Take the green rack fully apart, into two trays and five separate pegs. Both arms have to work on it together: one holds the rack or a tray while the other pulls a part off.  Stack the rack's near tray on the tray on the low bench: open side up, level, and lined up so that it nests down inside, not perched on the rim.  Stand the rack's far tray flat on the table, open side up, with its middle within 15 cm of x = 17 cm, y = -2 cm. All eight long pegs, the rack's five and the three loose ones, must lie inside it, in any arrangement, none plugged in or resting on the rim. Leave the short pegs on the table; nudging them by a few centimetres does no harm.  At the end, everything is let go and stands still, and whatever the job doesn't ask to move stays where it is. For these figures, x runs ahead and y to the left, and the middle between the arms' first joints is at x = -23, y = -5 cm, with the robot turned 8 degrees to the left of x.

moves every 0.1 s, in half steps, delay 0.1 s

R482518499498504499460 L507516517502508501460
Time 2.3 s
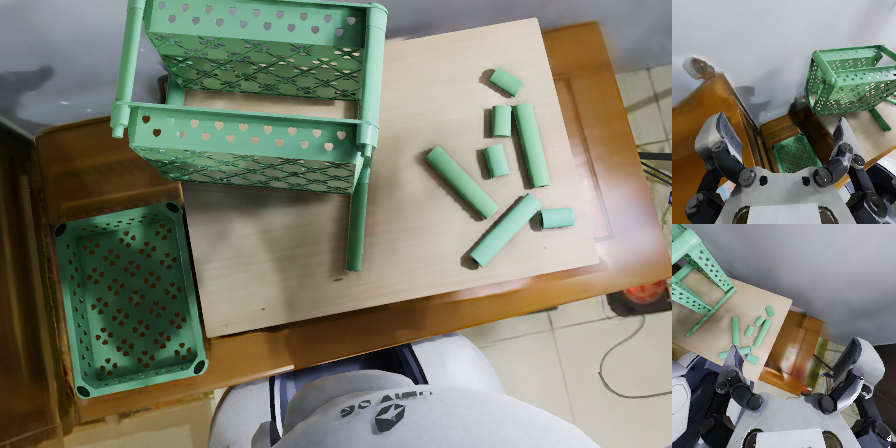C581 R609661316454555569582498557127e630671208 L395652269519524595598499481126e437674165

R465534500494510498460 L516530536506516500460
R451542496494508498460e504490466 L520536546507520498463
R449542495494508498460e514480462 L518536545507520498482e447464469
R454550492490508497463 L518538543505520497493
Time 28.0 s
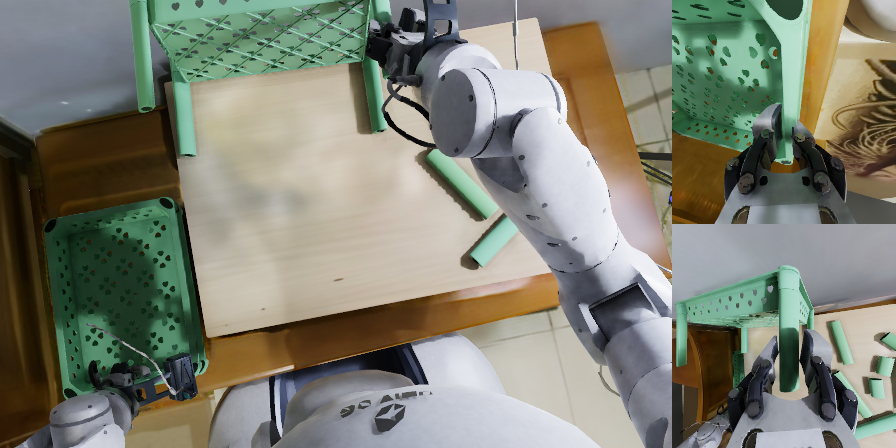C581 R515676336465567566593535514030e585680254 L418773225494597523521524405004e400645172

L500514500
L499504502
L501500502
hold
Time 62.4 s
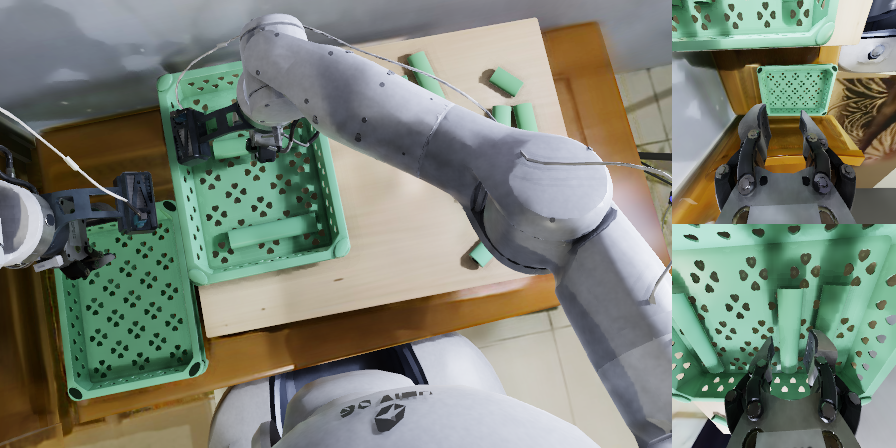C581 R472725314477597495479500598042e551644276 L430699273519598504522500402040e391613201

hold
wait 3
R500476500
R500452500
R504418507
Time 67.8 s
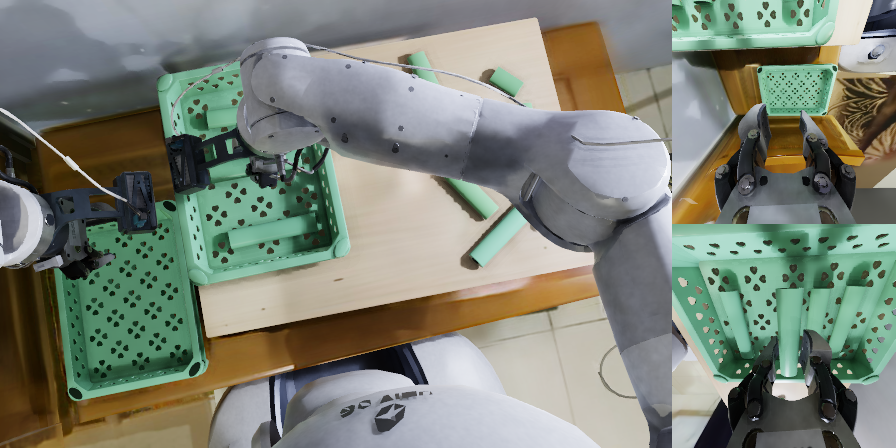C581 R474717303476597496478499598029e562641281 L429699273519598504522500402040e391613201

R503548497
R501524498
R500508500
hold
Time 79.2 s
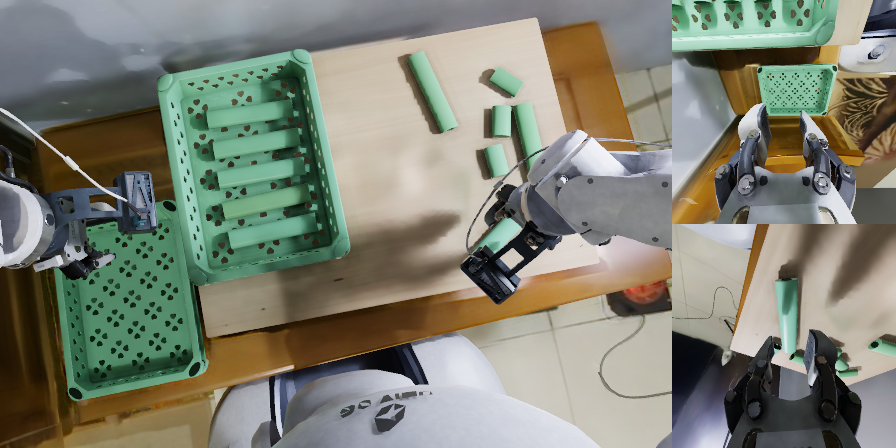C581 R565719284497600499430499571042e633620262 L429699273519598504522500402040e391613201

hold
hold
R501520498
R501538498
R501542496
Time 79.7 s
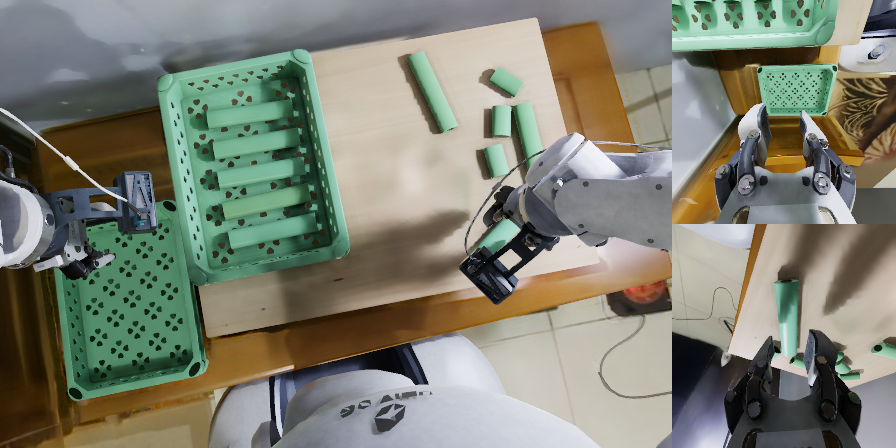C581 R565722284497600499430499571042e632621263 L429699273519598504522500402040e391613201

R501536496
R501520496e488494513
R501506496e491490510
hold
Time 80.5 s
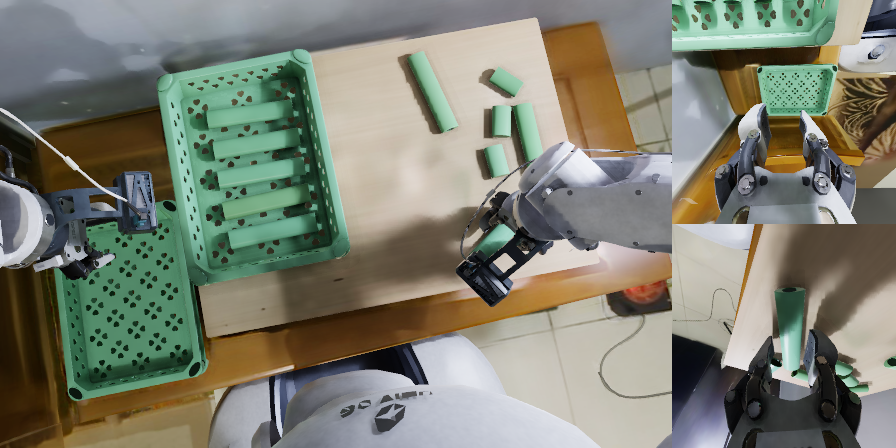C581 R565728283497600498430499571042e630621266 L429699273519598504522500402040e391613201

R499500502500498500460
R499500502500500500472
R499500502500500500472
R499500502500500500473
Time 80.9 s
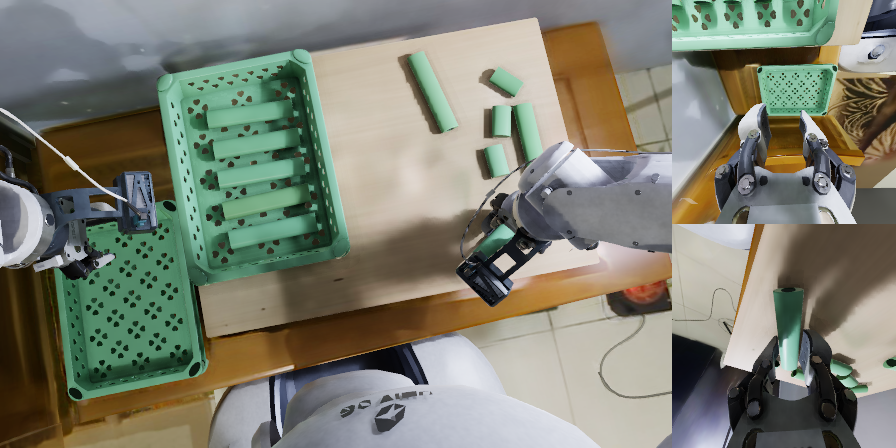C581 R565728283498600498429500571028e631621265 L429699273519598504522500402040e391613201

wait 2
R500474500
R500446500
R492416506
R486398510
R440422526504510501490
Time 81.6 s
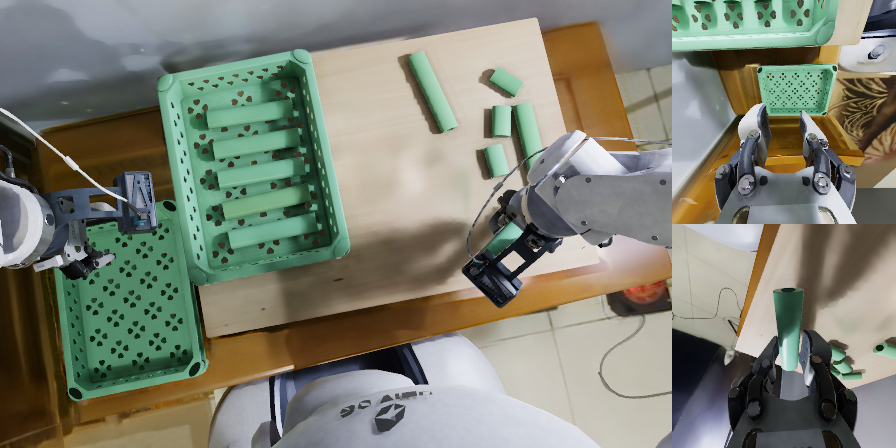C581 R565716282498600496430502571028e631617265 L429699273519598504522500402040e391613201

R399456538504518501490
R378480544504518499490
R372494543504520501490
R369500540502520501490
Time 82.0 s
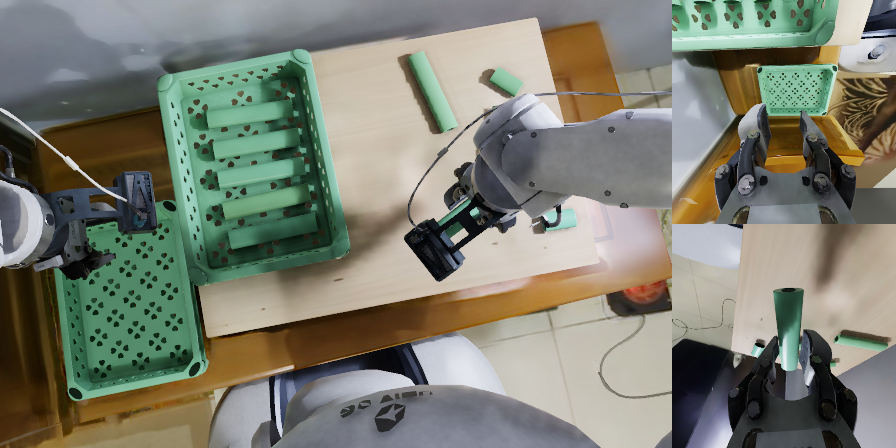C581 R545707289497600498440500580028e615609275 L429699273519598504522500402040e391613201

R369500540500520500490
R366500541502520501490e385534536
R366500541502522501490e388546525
R364502534499524502490
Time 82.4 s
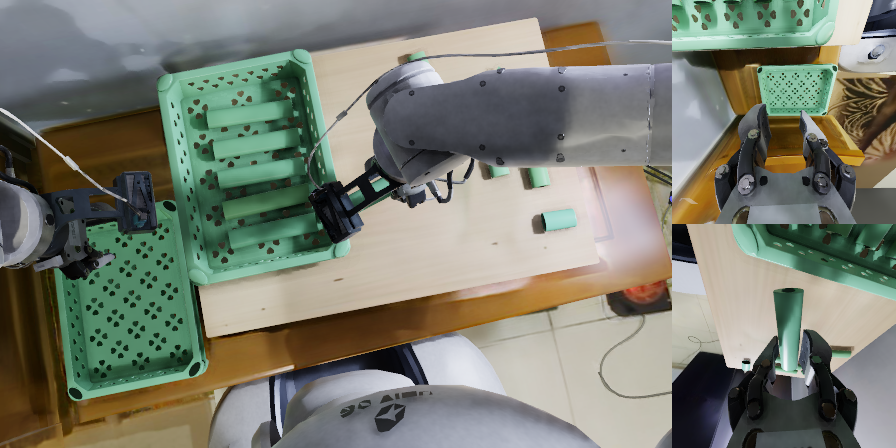C581 R519707297498600499454500589028e590611285 L429699273519598504522500402040e391613201

R363500538499524502490
R365500538499522502490
R367500539501524502490e372546476
R379514534499522502490e376554462
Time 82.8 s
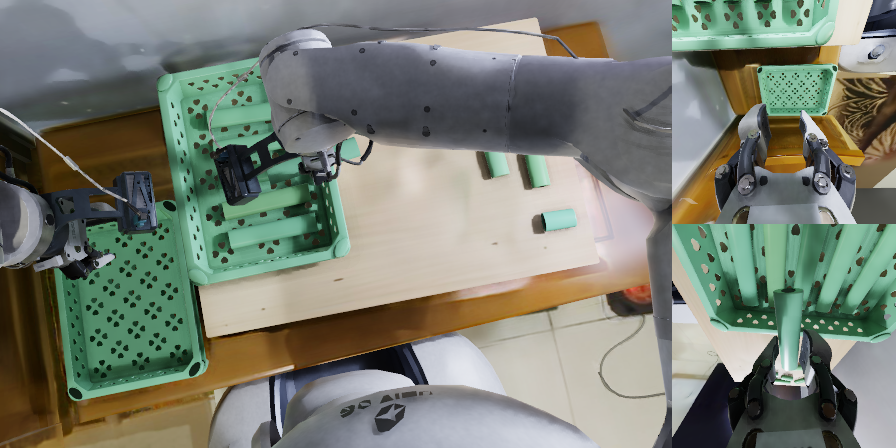C581 R492707304498600500469500595028e564618284 L429699273519598504522500402040e391613201

R389528527498520501490
R438552517500512500490
R482570505499506502490
R508564502
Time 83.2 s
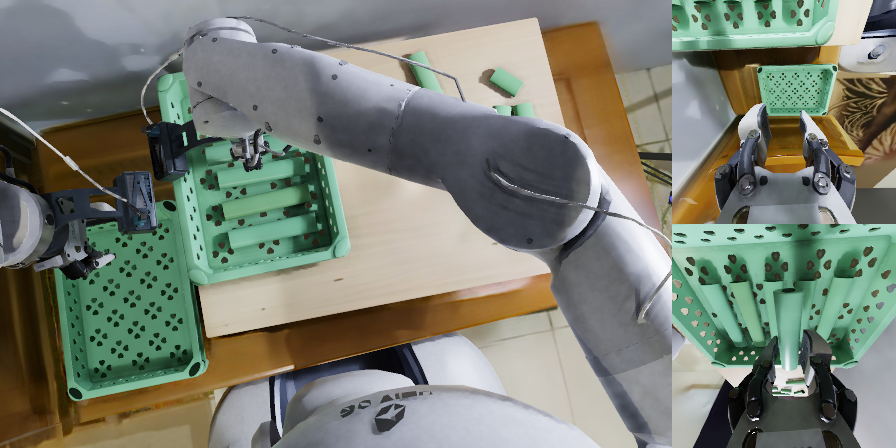C581 R474716309496600500479499598028e543629276 L429699273519598504522500402040e391613201

R503548497
R501524498
R501510498
hold
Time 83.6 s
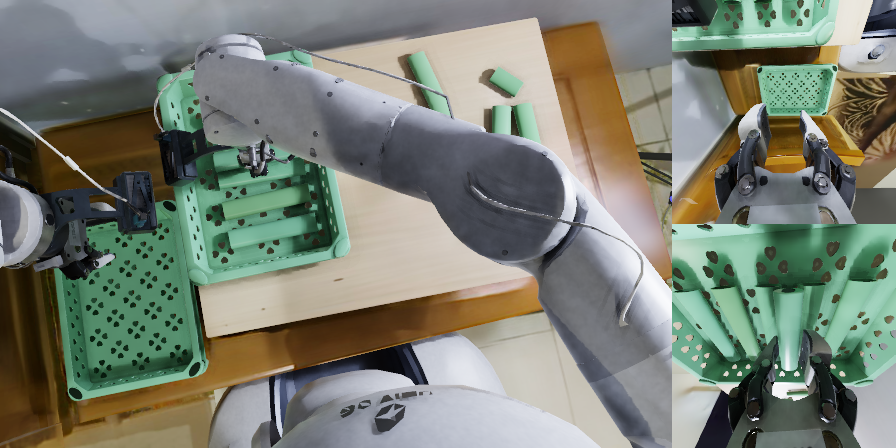C581 R474722309497600500480500598028e541633274 L429699273519598504522500402040e391613201

hold
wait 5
R500500500500500500515
R500500500500500500515
R500500500500500500512
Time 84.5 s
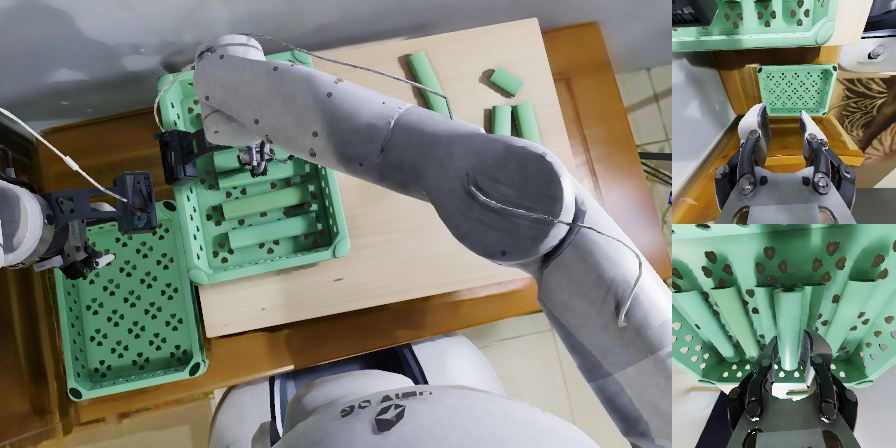C581 R474722309497600500480500598035e541633274 L429699273519598504522500402040e391613201

hold
hold
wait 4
R500472500
R500444500
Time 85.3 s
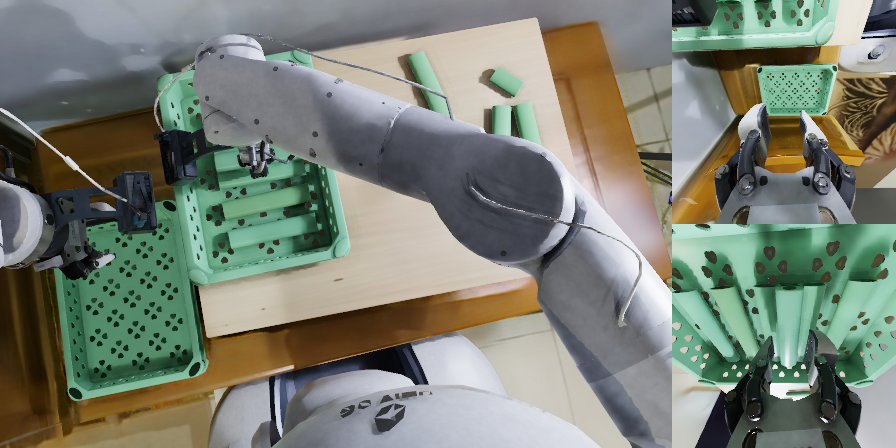C581 R475721309497600499480500598042e543631276 L429699273519598504522500402040e391613201

R525424514502516501500
R551420526502532501500
R591448544500550500500
R615480549499564502500
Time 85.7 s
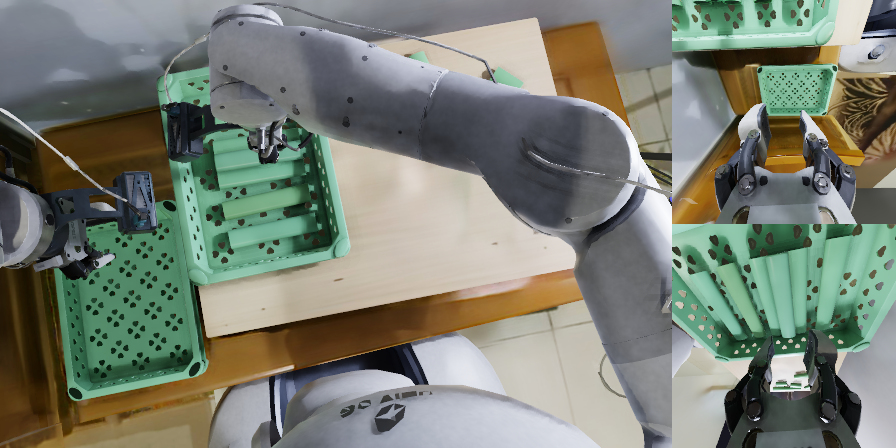C581 R482709312497600500498500600042e553625281 L429699273519598504522500402040e391613201

R630496552500570500500
R627496549500570500500
R625494550499570502500
R626496553499570502500
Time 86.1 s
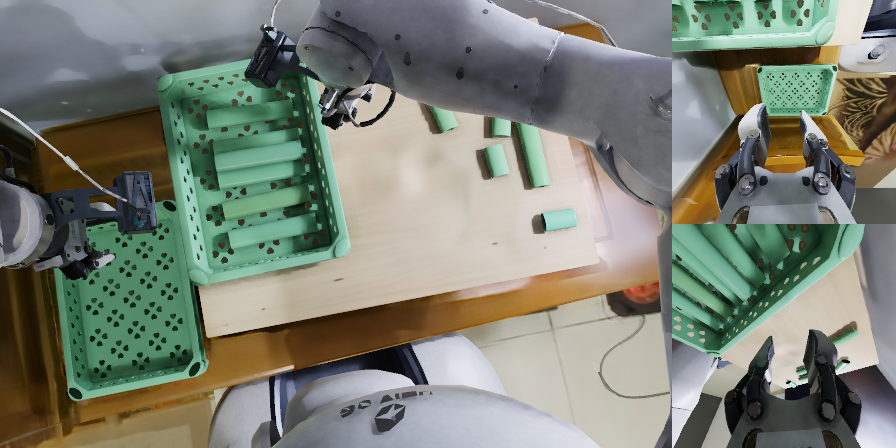C581 R512708324498600502554500584042e577622286 L429699273519598504522500402040e391613201

R626496553500570500500
R624496552500572500500
R593526539501554502500
R563556527501534502500
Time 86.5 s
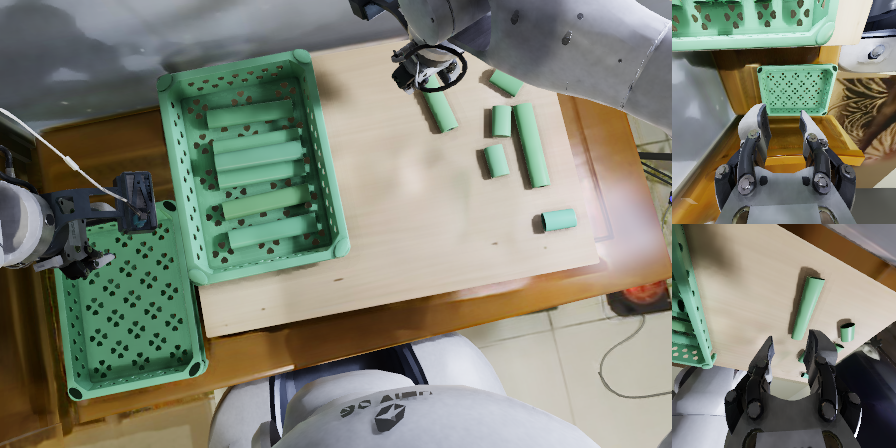C581 R534709334499600503585499553042e592623285 L429699273519598504522500402040e391613201

R530564505496516499500
R511552499498506499500
R499526498
R501510496
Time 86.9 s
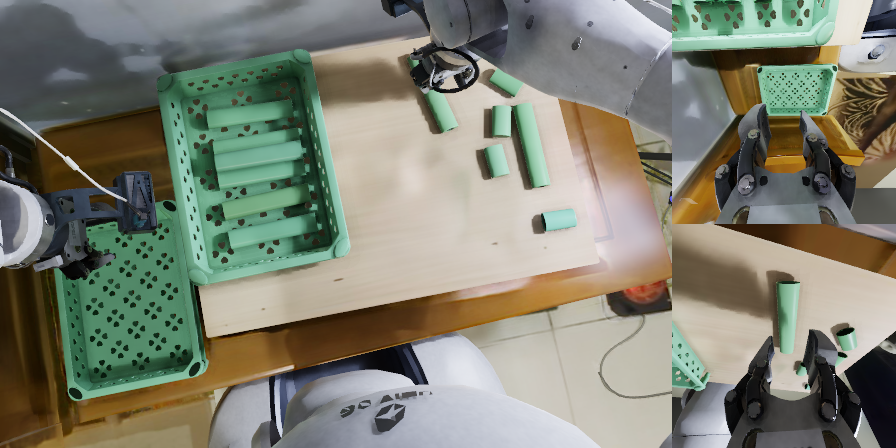C581 R539719336499600504590500544042e594628285 L429699273519598504522500402040e391613201

hold
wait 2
R498518499498506499500
R496536499498512499500
R497542497500508500500
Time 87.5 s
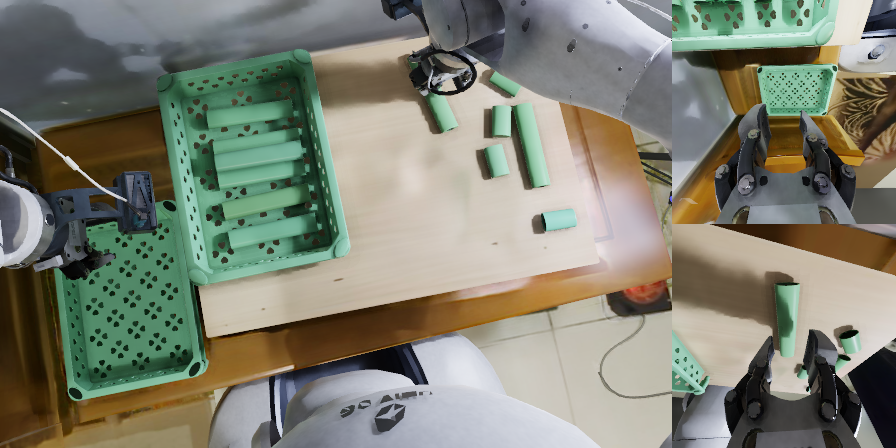C581 R539723336499600503592499540042e593630285 L429699273519598504522500402040e391613201

R497536497
R499518498
R498504499
R500500500
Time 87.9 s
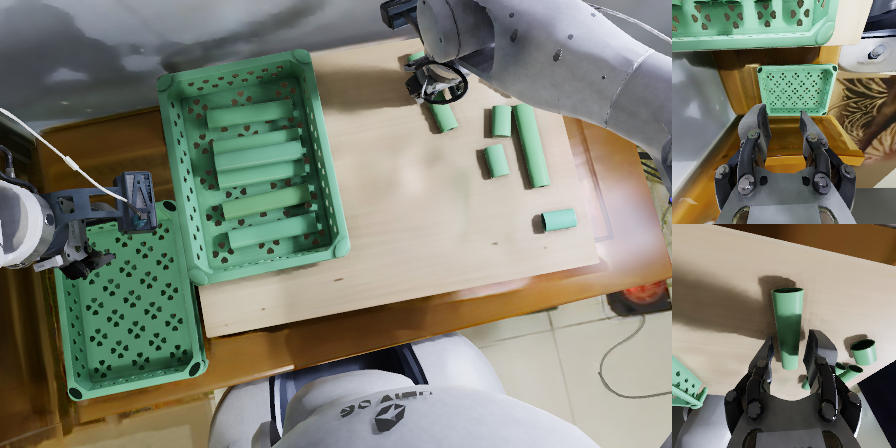C581 R539728335499600503592500539042e592633284 L429699273519598504522500402040e391613201

hold
R500500500500500500460
R500500500500500500460
R500500500500500500472
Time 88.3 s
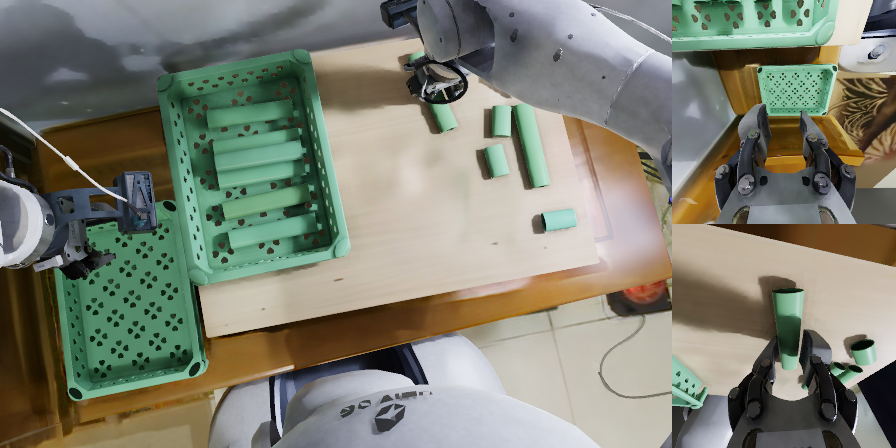C581 R539728336499600503592500539029e592632284 L429699273519598504522500402040e391613201

R500500500500500500472
R500500500500500500472
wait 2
R500472500
R500442500
R491408502502496501490
R484390497501492502490
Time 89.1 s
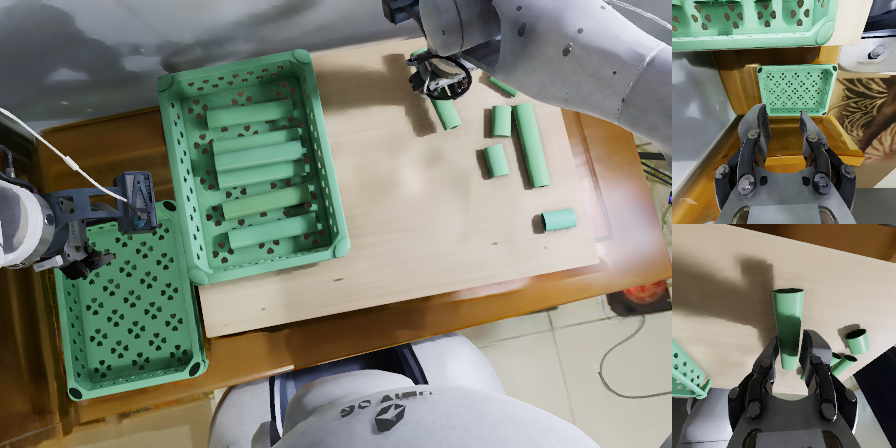C581 R539721335500600502592499539028e593629285 L429699273519598504522500402040e391613201

R439420473501464502490
R399458446502438501490
R377488423500426500490
R380494426500426500490
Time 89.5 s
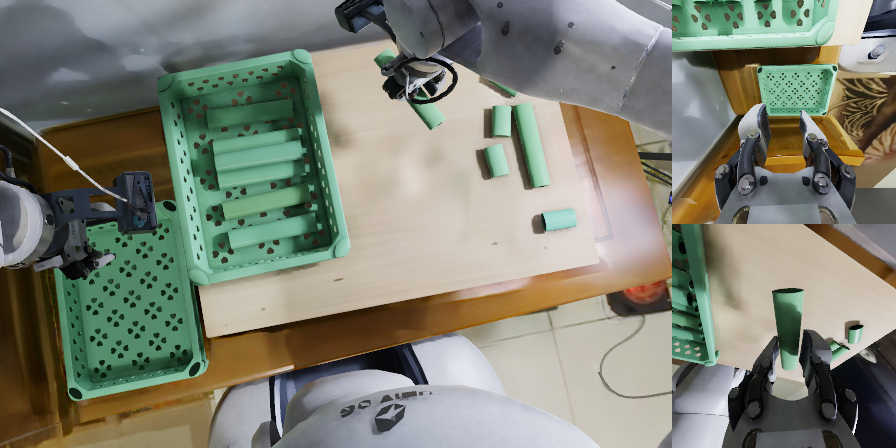C581 R522708325497600502570500571028e587622286 L429699273519598504522500402040e391613201

R382498427501426498490
R380498426501426498490
R382500427500426500490
R382502429500428500490
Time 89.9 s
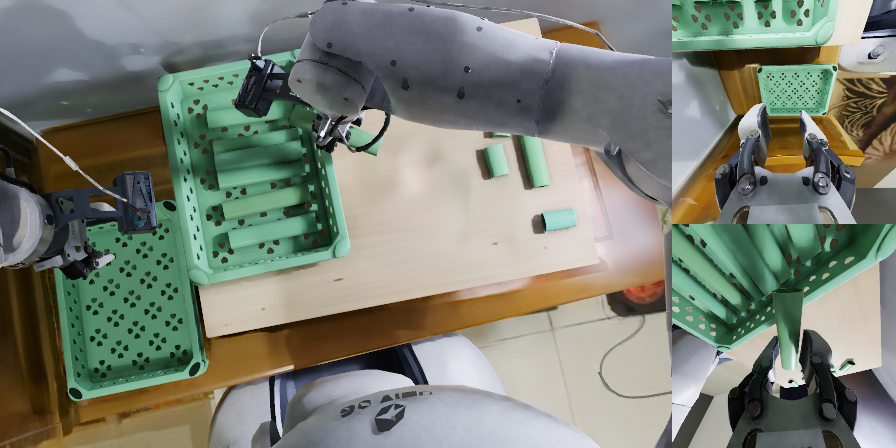C581 R500707312497600501529500596028e571621286 L429699273519598504522500402040e391613201

R387510432500432500490
R394518436500436500490
R440548463500464500490
R483572488500490500490
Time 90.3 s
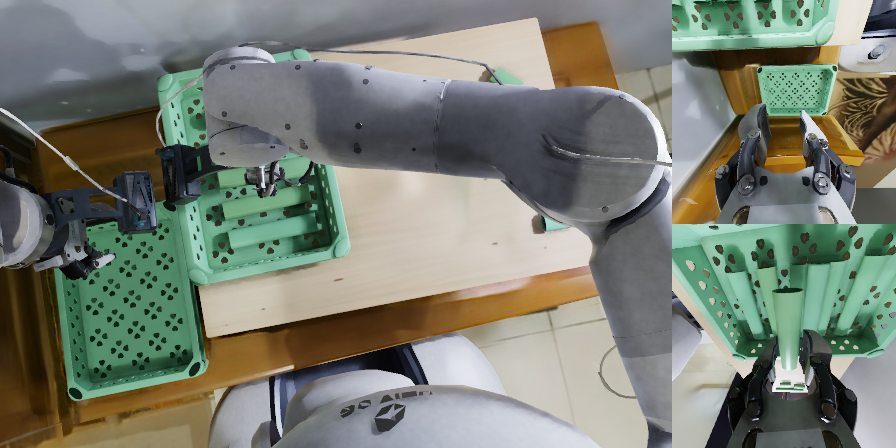C581 R477710299496600499481500598028e553624281 L429699273519598504522500402040e391613201

R505568504
R502550499
R502524499
R502508501
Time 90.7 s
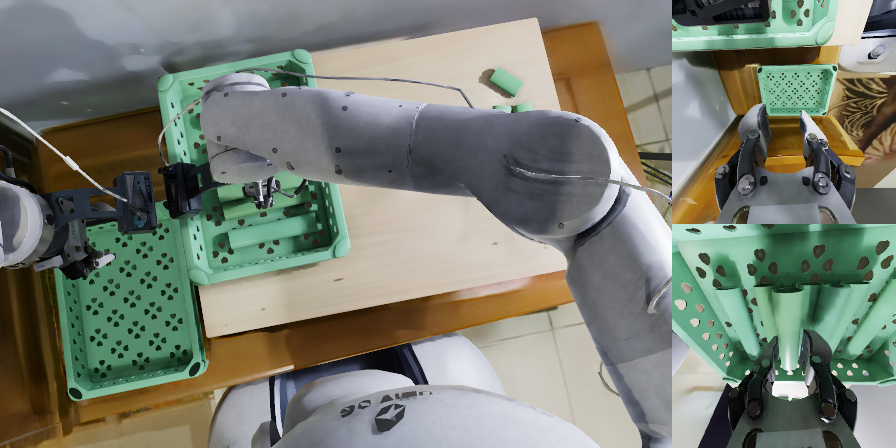C581 R477722298496600499479500598028e549630279 L429699273519598504522500402040e391613201

hold
hold
hold
hold
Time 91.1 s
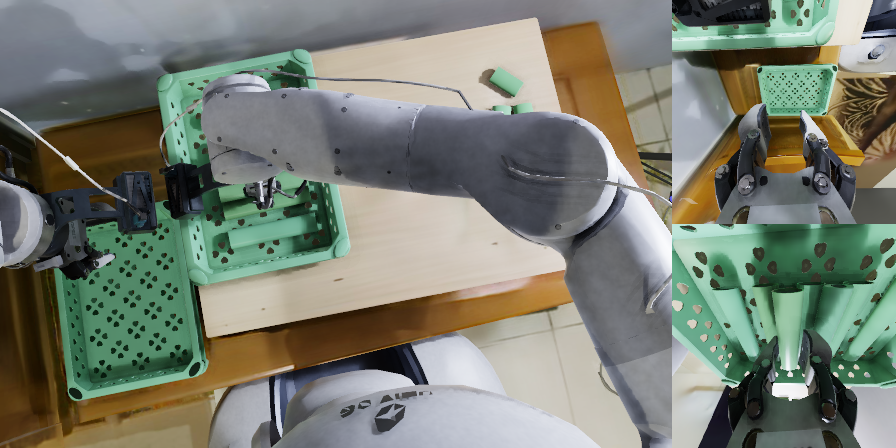C581 R477722298497600499479500598028e549630279 L429699273519598504522500402040e391613201

R502500501501500498515
R502500501501500498515
R500500500500500500512
hold
hold
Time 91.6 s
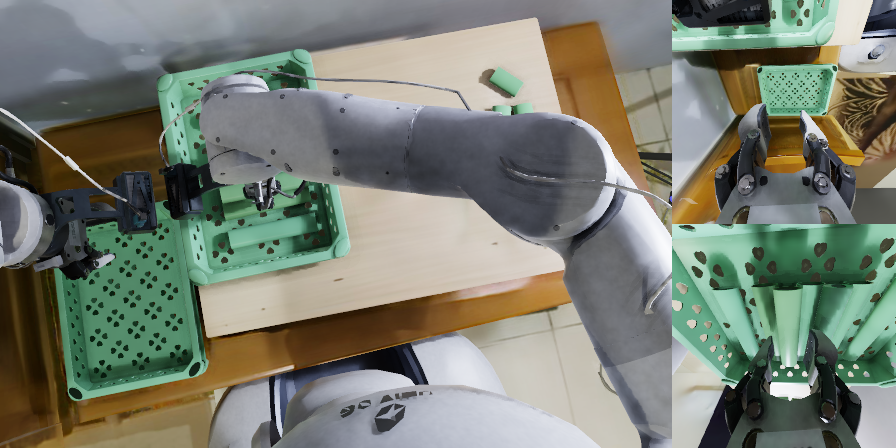C581 R477722298497600499479500598042e548630279 L429699273519598504522500402040e391613201

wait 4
R501472498
R500444500
R524424509501514502500
R554420514501528502500
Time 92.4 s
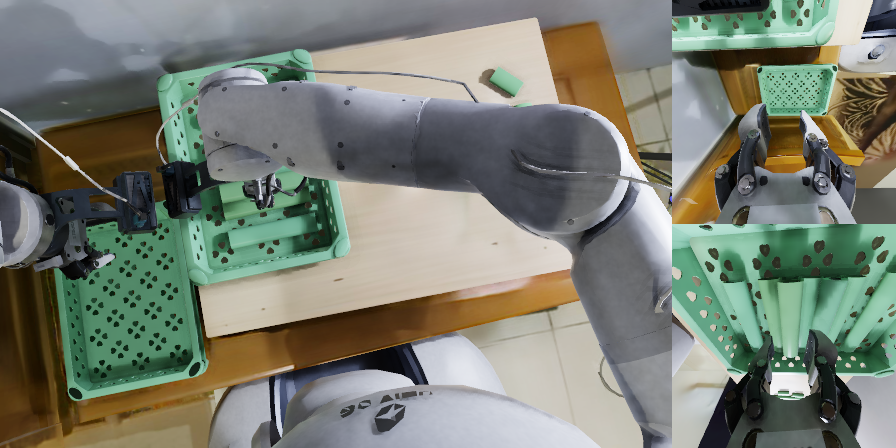C581 R478716298497600499481501598042e552627280 L429699273519598504522500402040e391613201

R598450521502544501500
R623480523502556501500
R638496521500558500500
R638496521500558500500
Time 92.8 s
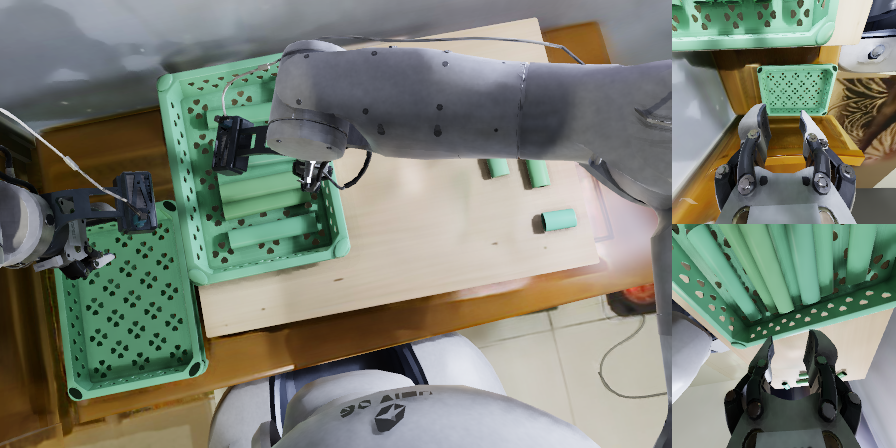C581 R499708302497600501517499599042e573620286 L429699273519598504522500402040e391613201

R638496521500560500500
R637496523500560500500
R635498522500560500500
R635498522500560500500
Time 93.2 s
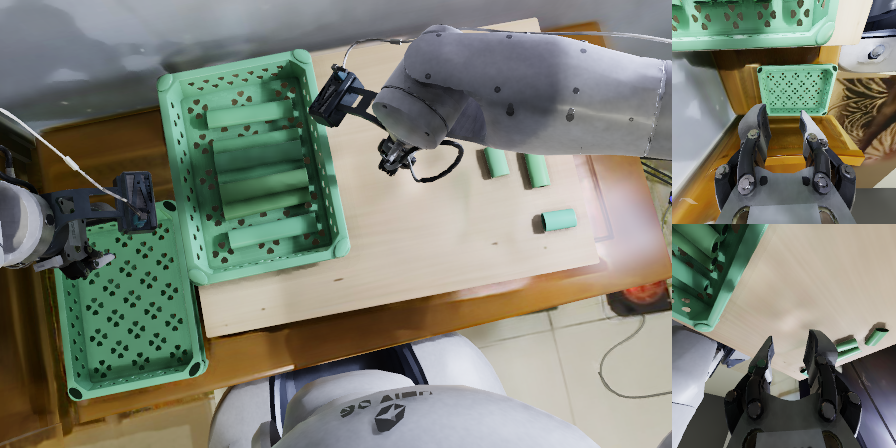C581 R528708307498600503558499581042e600619283 L429699273519598504522500402040e391613201

R636498520499562502500e612516448
R635496522499562502500e604518440
R635498522499562502500
R635500522500562500500
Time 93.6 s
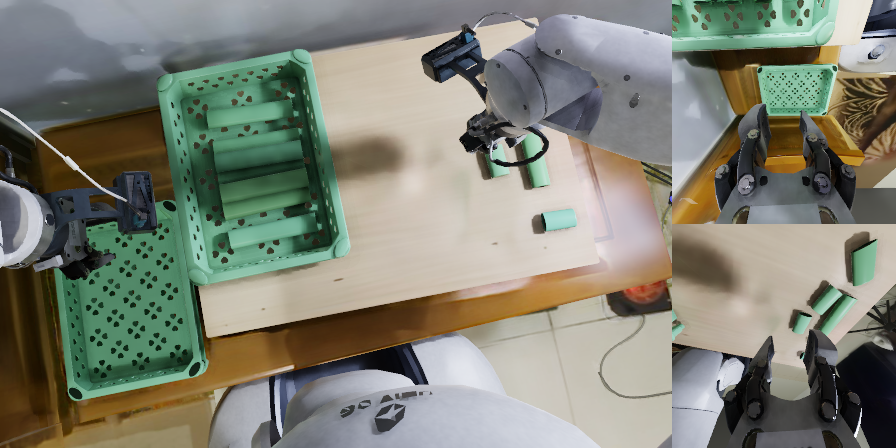C581 R557708312499600503588499547042e621621273 L429699273519598504522500402040e391613201

R601528520500546500500
R569558515500530500500
R535562500498516499500
R514552496498506499500
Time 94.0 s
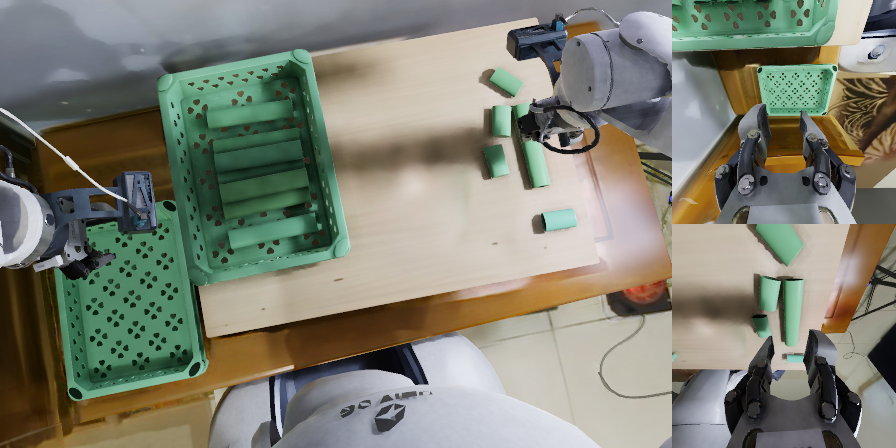C581 R576716315500600504598499518042e631625265 L429699273519598504522500402040e391613201

R501526498
R501510498
R498500499e501510498
hold
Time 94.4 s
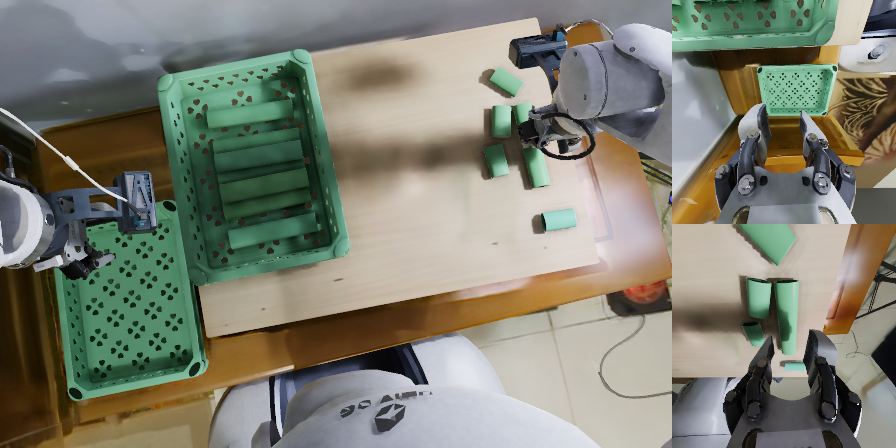C581 R576720315500600503598499519042e631627265 L429699273519598504522500402040e391613201

hold
hold
hold
hold
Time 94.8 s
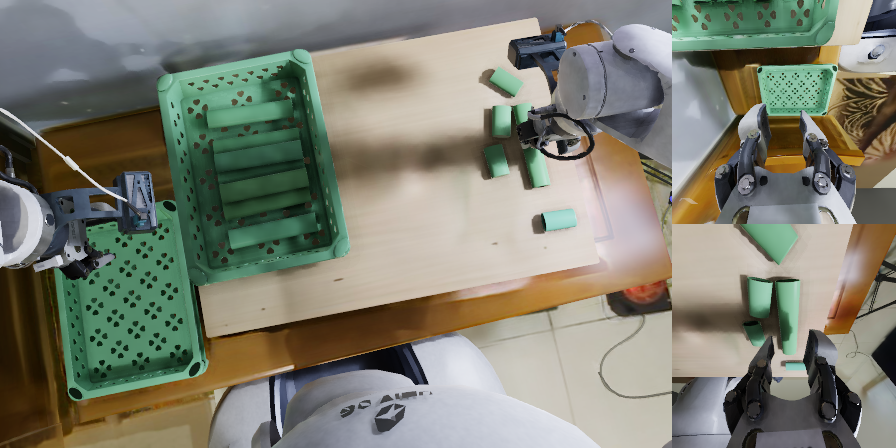C581 R576720315500600503598500518042e630628265 L429699273519598504522500402040e391613201

hold
R499518502
R501538502
R501542498
R501538496
R501522498
